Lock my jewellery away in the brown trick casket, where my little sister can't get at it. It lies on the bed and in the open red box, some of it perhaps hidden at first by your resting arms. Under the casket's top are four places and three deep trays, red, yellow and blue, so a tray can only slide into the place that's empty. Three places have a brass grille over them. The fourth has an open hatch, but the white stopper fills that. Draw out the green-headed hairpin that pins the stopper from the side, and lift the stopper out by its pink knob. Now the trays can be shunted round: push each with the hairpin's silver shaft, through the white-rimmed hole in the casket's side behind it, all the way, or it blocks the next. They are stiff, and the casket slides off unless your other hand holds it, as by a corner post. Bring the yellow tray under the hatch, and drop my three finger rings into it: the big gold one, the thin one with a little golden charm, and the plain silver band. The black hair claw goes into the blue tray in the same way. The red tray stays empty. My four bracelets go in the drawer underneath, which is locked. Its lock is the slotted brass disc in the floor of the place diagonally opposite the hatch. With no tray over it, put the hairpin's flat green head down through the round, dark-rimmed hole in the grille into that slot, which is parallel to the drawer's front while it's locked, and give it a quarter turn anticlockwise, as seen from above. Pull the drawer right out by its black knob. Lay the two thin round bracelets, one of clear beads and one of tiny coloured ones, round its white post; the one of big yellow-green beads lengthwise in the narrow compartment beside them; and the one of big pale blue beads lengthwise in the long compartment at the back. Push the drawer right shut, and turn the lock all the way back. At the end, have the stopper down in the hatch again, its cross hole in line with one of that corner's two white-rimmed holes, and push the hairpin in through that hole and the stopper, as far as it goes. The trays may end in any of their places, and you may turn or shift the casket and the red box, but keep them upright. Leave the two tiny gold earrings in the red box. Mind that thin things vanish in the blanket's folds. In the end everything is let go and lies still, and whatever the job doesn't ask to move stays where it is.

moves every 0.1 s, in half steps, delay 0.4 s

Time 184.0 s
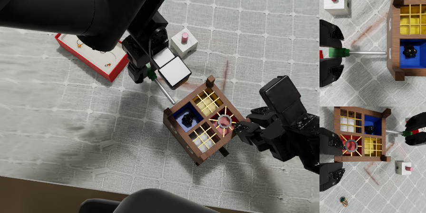C575 R546693292470587540579500561014e627598228 L492704324503600496420500439020e438581292

hold
hold
hold
L513500480
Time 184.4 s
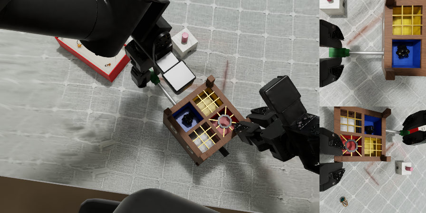C575 R546693292470587540579500561014e627598228 L494704321504600496421500439020e438581292

L528500463
L539500453
L547500442
L540500449
L535500456
